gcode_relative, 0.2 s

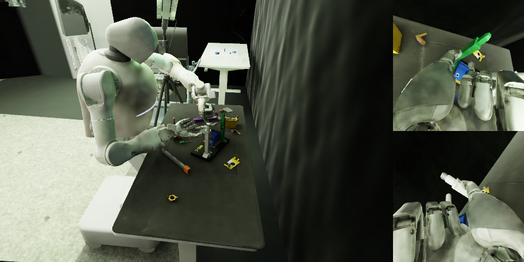R 425 -62 171, 80 -47 36, -41 -88 -25, 42, tips -55 -69 198, -53 -120 197, -28 -80 96, -7 -84 89, 10 -90 78. L 509 78 149, 85 -40 -35, -48 -85 -20, 31, tips -44 74 195, -42 112 194, -26 77 97, -6 79 93, 13 85 83. Camera 473 -1095 816, -6 84 -53, 100 7 0

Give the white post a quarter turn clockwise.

T1 G91 G1 X-0.3 Y-0.1 Z11.0 A0.0 B0.0 C0.0 S44.2
T2 G91 G1 X0.0 Y0.0 Z0.0 A0.0 B0.0 C0.0 S33.5
